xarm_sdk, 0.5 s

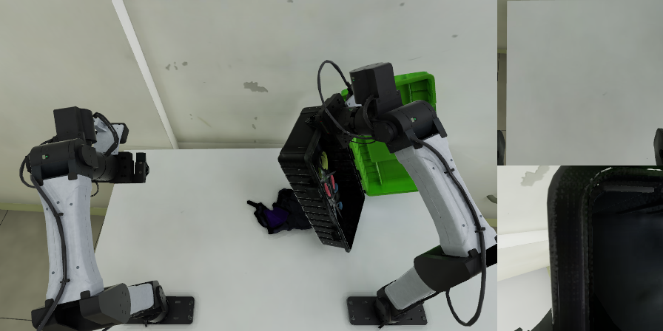R 359 -97 369, 54 53 -66, -35 -57 -74, 12. L 274 350 302, 46 -2 -89, -1 -100 2, 98. Camera -98 35 918, 53 3 -85, 1 -100 -3
right.set_servo_cartesian([359.0, -97.2, 368.9, -131.4, -7.0, -39.5])
right.set_gripper_position(108)
left.set_servo_cartesian([274.0, 349.9, 302.4, 178.7, -27.4, 0.2])
left.set_gripper_position(850)

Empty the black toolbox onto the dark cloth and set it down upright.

right.set_servo_cartesian([348.9, -100.4, 426.7, -121.9, -12.6, -39.9])
right.set_gripper_position(0)
